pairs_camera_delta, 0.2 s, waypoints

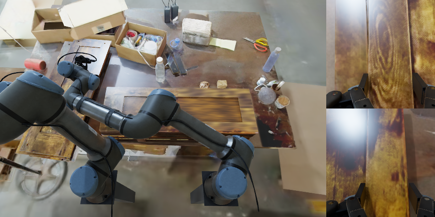R -443 -192 1251, 7 -1 100, 99 13 -7, 62. L -680 -58 1189, 7 8 99, 99 12 -8, 62. Camera 1174, -2 -46 -89

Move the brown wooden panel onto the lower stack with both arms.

R: position x=-1 y=+2 z=+3 rotation rx=+0.2 ry=-0.1 rz=+0.1 grip=-39 | L: position x=-1 y=+1 z=+4 rotation rx=+0.1 ry=-0.1 rz=+0.0 grip=-40
